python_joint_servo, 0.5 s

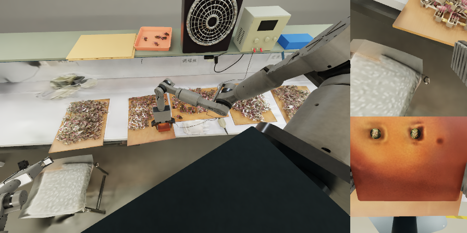R joints -61 94 78 -64 19 85 47, 505 -216 30, 0 -1 -100, -37 -93 1, 77. L joints 74 105 -95 -79 10 44 -17, 602 435 108, 73 0 -68, 0 -100 0, 81. Torso joints 257. Base. Head -31 54. Camera 53 -32 833, 50 -30 -81, -51 -86 0
right.servo_j([-1.058, 1.636, 1.365, -1.110, 0.337, 1.485, 0.820])
right.gripper.move(0.077)
left.servo_j([1.297, 1.825, -1.657, -1.380, 0.170, 0.771, -0.304])
left.gripper.move(0.081)
torso.move(0.257)
base.move(0.000, 0.000, 0.000)
head.move(-0.549, 0.949)

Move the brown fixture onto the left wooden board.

right.servo_j([-1.057, 1.644, 1.367, -1.075, 0.331, 1.450, 0.806])
right.gripper.move(0.072)
base.move(0.000, 0.000, -0.001)
head.move(-0.548, 0.947)
